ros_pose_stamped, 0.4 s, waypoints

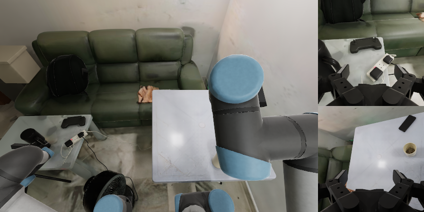R 266 -196 883, 49 -35 -80, -86 -10 -49, 85. L 418 854 288, 81 -7 -58, -9 -100 0, 85. Camera -43 27 1259, 62 -2 -78, -4 -100 0
right_pose: {position: {x: 0.2659, y: -0.1962, z: 0.8827}, orientation: {x: -0.671, y: 0.670, z: -0.313, w: 0.055}}
right_gripper: {position: 0.0849}
left_pose: {position: {x: 0.4181, y: 0.8541, z: 0.2878}, orientation: {x: 0.889, y: -0.041, z: 0.456, w: 0.019}}
left_gripper: {position: 0.0846}

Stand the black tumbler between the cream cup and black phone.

right_pose: {position: {x: 0.2658, y: -0.1962, z: 0.8826}, orientation: {x: -0.671, y: 0.670, z: -0.313, w: 0.054}}
right_gripper: {position: 0.0850}
left_pose: {position: {x: 0.3945, y: 0.9555, z: 0.2476}, orientation: {x: 0.882, y: 0.029, z: 0.470, w: -0.013}}
left_gripper: {position: 0.0848}
